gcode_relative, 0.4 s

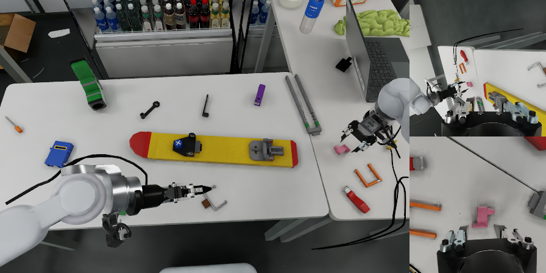R 576 -478 27, 3 -1 -100, 84 55 2, 47. L 366 36 240, 24 -80 -55, 15 59 -79, 39. Camera 168 37 896, 47 -1 -88, -3 -100 0

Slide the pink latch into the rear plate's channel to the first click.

T1 G91 G1 X0.8 Y-0.7 Z-9.3 A0.0 B0.0 C0.0 S46.1
T2 G91 G1 X0.0 Y0.0 Z0.0 A0.0 B0.0 C0.0 S40.6
